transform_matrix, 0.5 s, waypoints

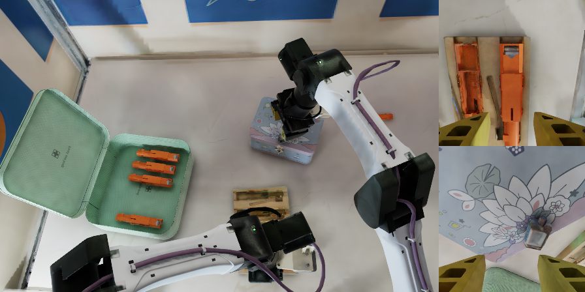R 441 -53 120, 5 29 -96, -92 -36 -16, 39. L 126 -24 68, 1 -18 -98, -100 -4 0, 33. Camera 11 7 856, 45 11 -89, 5 -99 -10
right matrix: 0.393 -0.918 0.052 0.441 -0.886 -0.364 0.287 -0.053 -0.244 -0.158 -0.957 0.120; gripper: 0.039
left matrix: 0.035 -0.999 0.007 0.126 -0.982 -0.036 -0.185 -0.024 0.185 -0.001 -0.983 0.068; gripper: 0.033

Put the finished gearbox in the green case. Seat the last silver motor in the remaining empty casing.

right matrix: 0.395 -0.917 0.047 0.440 -0.886 -0.367 0.284 -0.053 -0.244 -0.154 -0.958 0.118
left matrix: 0.035 -0.999 0.006 0.126 -0.982 -0.036 -0.184 -0.024 0.184 0.001 -0.983 0.067
